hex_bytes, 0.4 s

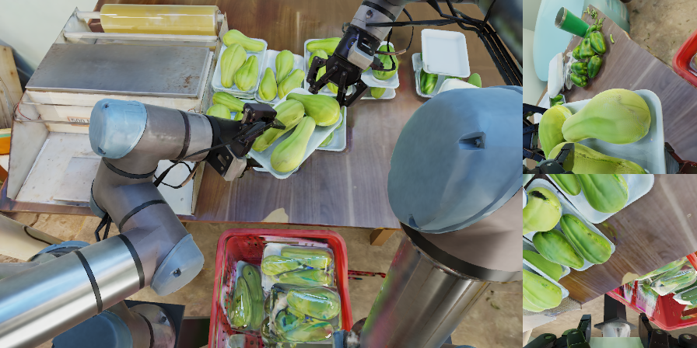R 109 533 431, -49 69 -52, 72 -1 -69, 53. L -3 501 314, 66 67 33, -48 72 -50, 88. Camera 752, -4 89 44, 100 5 0

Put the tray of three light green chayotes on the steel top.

77774D7D084C80484666C72B7C67497F8829842008
